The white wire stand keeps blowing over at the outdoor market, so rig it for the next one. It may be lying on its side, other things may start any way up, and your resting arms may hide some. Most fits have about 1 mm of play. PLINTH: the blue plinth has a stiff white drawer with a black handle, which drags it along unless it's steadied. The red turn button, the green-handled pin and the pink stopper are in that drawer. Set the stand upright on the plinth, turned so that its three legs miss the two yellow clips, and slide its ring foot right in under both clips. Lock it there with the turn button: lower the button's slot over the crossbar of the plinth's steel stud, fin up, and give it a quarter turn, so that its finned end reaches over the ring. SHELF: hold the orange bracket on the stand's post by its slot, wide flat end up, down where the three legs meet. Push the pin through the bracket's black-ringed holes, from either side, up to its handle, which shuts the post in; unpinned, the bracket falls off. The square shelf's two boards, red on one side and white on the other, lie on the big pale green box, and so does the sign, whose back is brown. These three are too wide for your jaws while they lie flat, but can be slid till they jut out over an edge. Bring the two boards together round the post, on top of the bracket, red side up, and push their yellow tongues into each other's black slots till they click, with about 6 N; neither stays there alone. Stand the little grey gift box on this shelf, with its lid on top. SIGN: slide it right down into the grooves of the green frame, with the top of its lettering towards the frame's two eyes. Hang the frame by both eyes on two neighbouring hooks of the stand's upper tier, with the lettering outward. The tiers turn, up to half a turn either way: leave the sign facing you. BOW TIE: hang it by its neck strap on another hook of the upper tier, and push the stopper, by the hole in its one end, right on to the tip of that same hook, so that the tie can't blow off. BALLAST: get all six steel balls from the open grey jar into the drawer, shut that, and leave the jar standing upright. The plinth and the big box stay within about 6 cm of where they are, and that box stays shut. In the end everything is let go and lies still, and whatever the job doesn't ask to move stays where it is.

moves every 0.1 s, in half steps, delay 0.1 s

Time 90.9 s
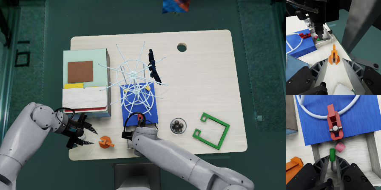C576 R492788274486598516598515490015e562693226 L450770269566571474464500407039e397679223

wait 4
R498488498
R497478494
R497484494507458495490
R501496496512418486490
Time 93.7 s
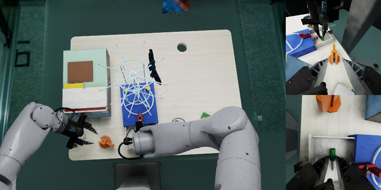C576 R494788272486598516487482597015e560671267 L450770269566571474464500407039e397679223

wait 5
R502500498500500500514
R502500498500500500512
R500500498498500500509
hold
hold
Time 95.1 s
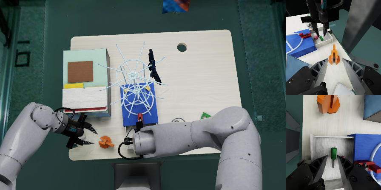C576 R495784272487598516491483598026e562671266 L450770269566571474464500407039e397679223

R506482511495532507500
R513496504495534507500
R510496503495534507500
R510498501493534507500e514504486
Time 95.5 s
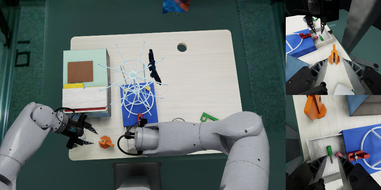C576 R496780274486598516517486598026e569671263 L450770269566571474464500407039e397679223

R507498505495534507500e511502491
R505498507498518502500
R504496503496518503500
R506496503497526504500
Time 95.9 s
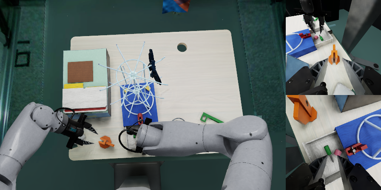C576 R497780275486598516533489594026e571672261 L450770269566571474464500407039e397679223

R504498503497520504500
R506500499497520504500e507500495
R505498505497526504500
R507496505496520503500
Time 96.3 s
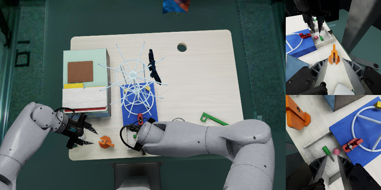C576 R498779276485598516551493586026e573673258 L450770269566571474464500407039e397679223

R504496503497522504500
R506498503497526504500
R504498501497520504500
R504498501497520504505
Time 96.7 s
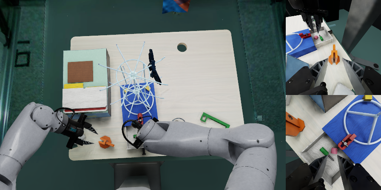C576 R499779277485597516563497578026e574674256 L450770269566571474464500407039e397679223

R507496505497526504505
R504498503496522503500
R502500500498510502500
hold
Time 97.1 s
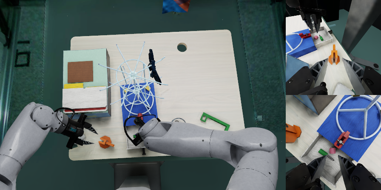C576 R499778278485597517574500567031e575675253 L450770269566571474464500407039e397679223

hold
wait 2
R498506500
R496512501
R498516500
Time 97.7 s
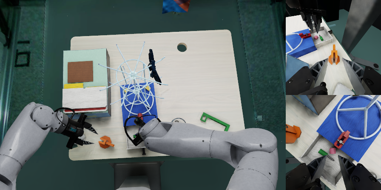C576 R500779279484597517574500567031e575675253 L450770269566571474464500407039e397679223

R498514500
R498512500
R496512501500498500500
R498512498
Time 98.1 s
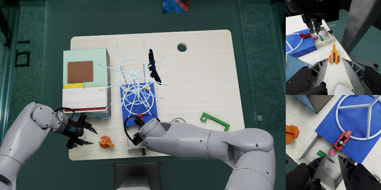C576 R499782279484597517574500567031e574676253 L450770269566571474464500407039e397679223

R498510500
R498510500
R498508500
R498508500
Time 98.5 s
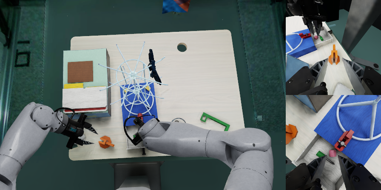C576 R499784279484597517574500568031e573677253 L450770269566571474464500407039e397679223

R498510500
R498510500
R498510500
R498510500
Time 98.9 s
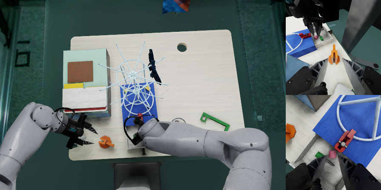C576 R499785279484597517574500568031e572677253 L450770269566571474464500407039e397679223

R498512500
R498510498
R500504498500500498469
R500502498500498498469
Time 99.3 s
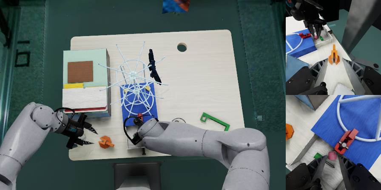C576 R498787280485597517574500568021e570678253 L450770269566571474464500407039e397679223

R500502498500500500480
R500502500500500500480
R502502500498500500480
hold
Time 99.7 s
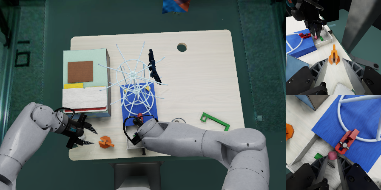C576 R498787280484597517573500568021e570678253 L450770269566571474464500407039e397679223

hold
hold
hold
R509462493
R516422486500500502490
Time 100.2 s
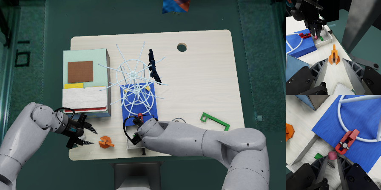C576 R499784278485598516573501568021e574676253 L450770269566571474464500407039e397679223

R523422489508502517490
R533442492514504528490
R546460484512504531490
R546466482510504531490
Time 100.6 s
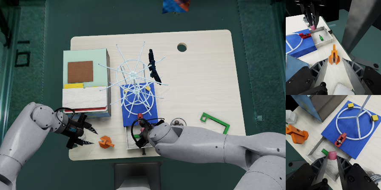C576 R502770277466591524573509567021e587668248 L450770269566571474464500407039e397679223

R546468484510506531490
R546468484512506531490
R546470482512506531490
R544470482510506531490
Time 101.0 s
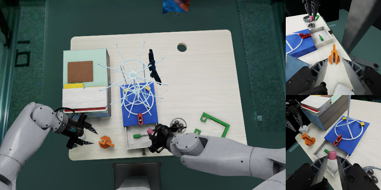C576 R509762275445577534572522566021e599660239 L450770269566571474464500407039e397679223

R545468486510504531490
R545468492512504531490
R544466498512506531490
R540464501510506531490
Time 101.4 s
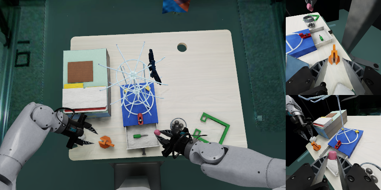C576 R515755274431559541567532567021e604654233 L450770269566571474464500407039e397679223

R538458509510506531490
R535454518510506531490
R530444532510506533490
R528438545510506533490
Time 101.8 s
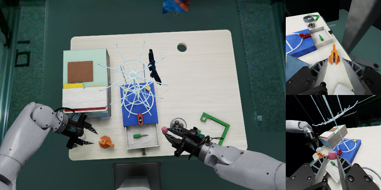C576 R521742277419533548559545567021e605652230 L450770269566571474464500407039e397679223

R526430561510506533490
R523424570508506533490
R520418576511506535490
R518418576511506535490
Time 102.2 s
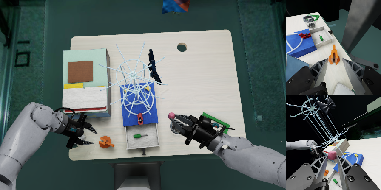C576 R526728289416511553550554568021e605652231 L450770269566571474464500407039e397679223

R518420574508506533490
R518418574509506535490
R518416574511506535490
R516418575511506535490
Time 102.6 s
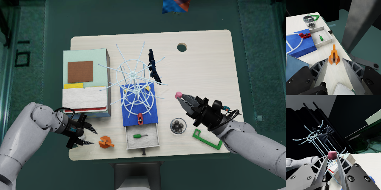C576 R531708306420482557536562570021e603655234 L450770269566571474464500407039e397679223

R516418573511506535490
R513418571509504535490
R500426559510502533490
R488432548512504531490e475534511
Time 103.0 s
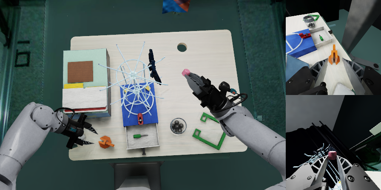C576 R534693318428462558523565572021e600659237 L450770269566571474464500407039e397679223

R466436533512502531490e471540510
R452440520512500531490
R435438513514498532490
R423432510519498534490
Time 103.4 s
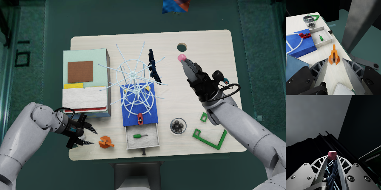C576 R526679325441440553509561579021e593666240 L450770269566571474464500407039e397679223

R448458507511498523490
R480486505503498508490
hold
hold
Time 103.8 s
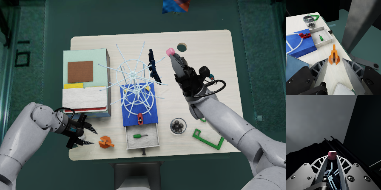C576 R519673325446432549503557582021e588671243 L450770269566571474464500407039e397679223

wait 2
R498502498500500502490
R494504497499502504490
R491504495
R491504495
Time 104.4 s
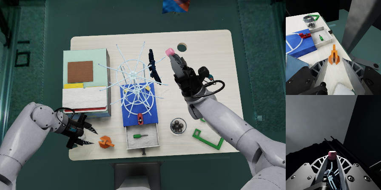C576 R518674325447431550502557582021e587672243 L450770269566571474464500407039e397679223

R494506497e490516487
R493506495e488518485
R496508497
R496506497
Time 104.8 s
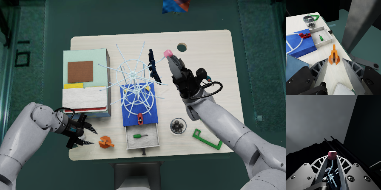C576 R517675324448431550502557582021e586674241 L450770269566571474464500407039e397679223

R494506499
R494506497
R491506495
R494506497e491514489
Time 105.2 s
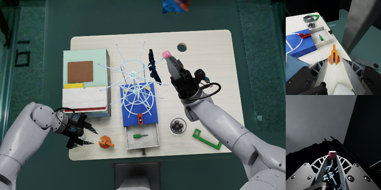C576 R516675324448431550502557582021e586675241 L450770269566571474464500407039e397679223

R494506497e488516487
R496508497
R493508495
R496504499
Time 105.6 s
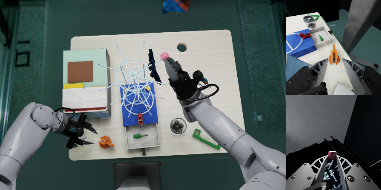C576 R515676323448431550502557582021e584677239 L450770269566571474464500407039e397679223

hold
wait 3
R498504498
R496506497
R496504497
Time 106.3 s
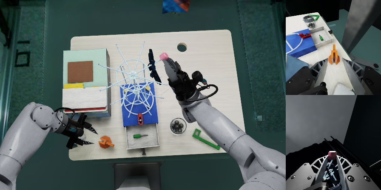C576 R514677323448431550502557582021e584677239 L450770269566571474464500407039e397679223

R497504496
R497504496
R497504496
R498504498
R498504498
R498504498
R500500500
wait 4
R500500500500500500514
R500500500500500500512
R500500500500500500509
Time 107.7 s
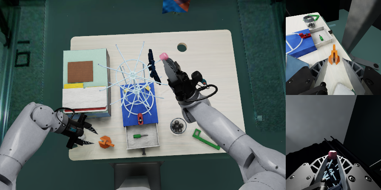C576 R514677323448431550502558582027e584677239 L450770269566571474464500407039e397679223

hold
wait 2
R505506495 L506506499
R511512491 L512512496
R515516490 L515516494
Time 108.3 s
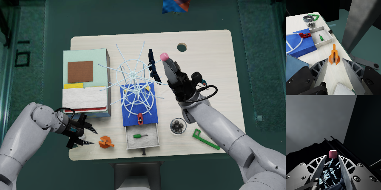C576 R515678322448431550502558582032e584677239 L451771269566571474464500407039e398679224

R513516492 L515514494
R511514492 L513512494
R511512492e492512483 L511512494
R509510493e491514481 L511512494
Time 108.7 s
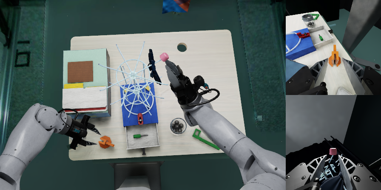C576 R517681320447431549502557582032e584678237 L453773268566571474464500407039e399680224

R509512495 L511510494
R507510495 L509508495
R507508495 L507508495
R506504497 L507508495
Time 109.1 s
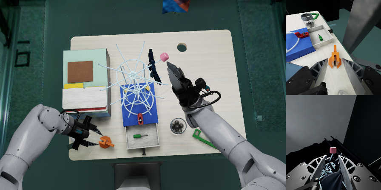C576 R518683319448431550502558582032e583679235 L454775268566571474464500407039e400681224

L507508495
Re491510489 L507508495
Re490512487 L509508495
L509508495
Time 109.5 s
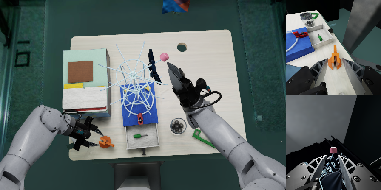C576 R519683318448431550502557582032e583680234 L455776267566571474464500407039e401682224

L509508495
L507508495
L507508495
L507508495
